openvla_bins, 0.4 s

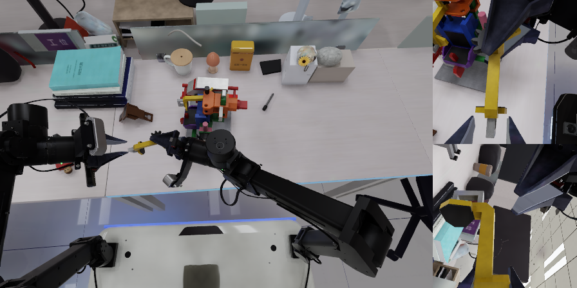R -152 -11 570, -95 -24 18, -13 -21 -97, 24. L -231 9 550, 77 -4 63, 24 94 -23, 26. Camera 793, 1 -39 -92

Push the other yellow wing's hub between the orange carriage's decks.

128 128 128 128 128 128 0 128 128 128 128 128 128 75
